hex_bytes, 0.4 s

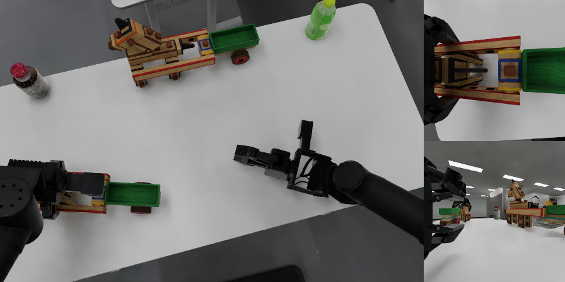R 68 965 245, -96 0 27, 0 100 0, 49. L -379 971 150, -15 99 0, -4 -1 -100, 95. Camera 1045, 0 96 28, 100 0 0

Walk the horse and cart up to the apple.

8008008008008008008837718008168008008007D7
